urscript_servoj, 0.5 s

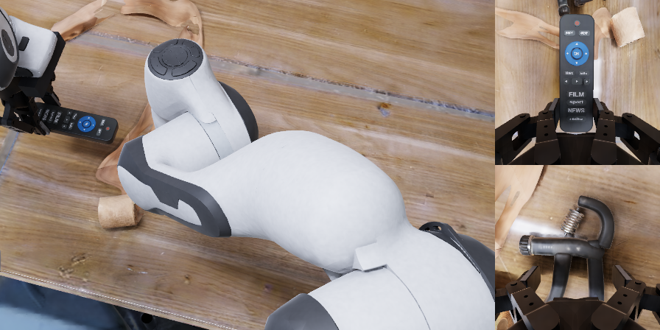R joints 26 47 14 -90 -14 136 -14, 546 180 19, -1 1 -100, 26 -97 -1, 85. L joints 4 18 15 -120 -19 133 77, 541 407 126, 0 -17 -99, -100 0 0, 39. Camera 117 -14 1043, 41 10 -91, 23 -97 0
servoj([0.4585, 0.8275, 0.2437, -1.5734, -0.2483, 2.3708, -0.2449]) # right
rq_move(0) # right
servoj([0.0680, 0.3175, 0.2686, -2.1005, -0.3374, 2.3185, 1.3497]) # left
rq_move(139) # left

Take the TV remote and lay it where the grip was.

servoj([0.4118, 0.7268, 0.2700, -1.6012, -0.1148, 2.2911, -0.0525]) # right
servoj([0.0680, 0.3175, 0.2686, -2.1005, -0.3374, 2.3185, 1.3520]) # left
rq_move(254) # left
